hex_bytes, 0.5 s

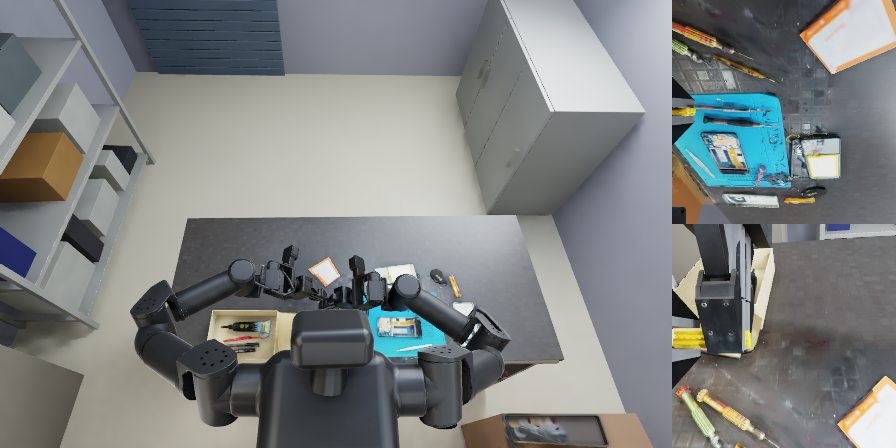R -18 1183 433, -71 71 -1, 71 71 0, 16. L -29 1187 471, 70 71 0, 71 -70 0, 6. Camera 1329, 1 84 54, 100 -2 0

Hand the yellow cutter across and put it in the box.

7FE7F57F9801810801A8D75A74476D8F28107EFFFF
